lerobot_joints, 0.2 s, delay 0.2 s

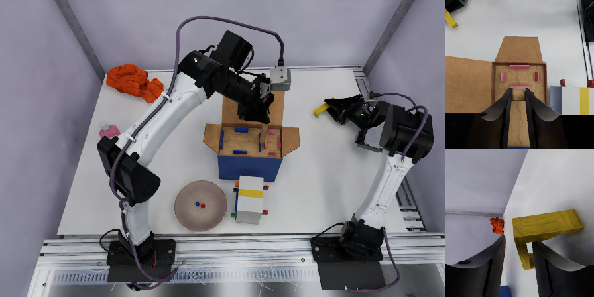R joints -23 138 67 59 -51 69, 523 -355 47, 87 49 -11, 0 -23 -97, 30. L joints -41 111 123 -64 41 40, 284 -63 293, -7 -81 -58, -100 9 -1, 16. Camera -137 47 855, 50 1 -86, -1 -100 -2
{"right_j1.pos": -22.9, "right_j2.pos": 138.2, "right_j3.pos": 67.3, "right_j4.pos": 58.9, "right_j5.pos": -51.2, "right_j6.pos": 69.2, "right_grip.pos": 36, "left_j1.pos": -40.8, "left_j2.pos": 110.5, "left_j3.pos": 122.9, "left_j4.pos": -64.2, "left_j5.pos": 41.4, "left_j6.pos": 40.5, "left_grip.pos": 19}

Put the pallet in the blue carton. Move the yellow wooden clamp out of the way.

{"right_j1.pos": -26.8, "right_j2.pos": 135.3, "right_j3.pos": 61.3, "right_j4.pos": 60.5, "right_j5.pos": -55.4, "right_j6.pos": 67.7, "right_grip.pos": 36, "left_j1.pos": -40.8, "left_j2.pos": 111.0, "left_j3.pos": 117.6, "left_j4.pos": -58.0, "left_j5.pos": 41.5, "left_j6.pos": 41.9, "left_grip.pos": 0}
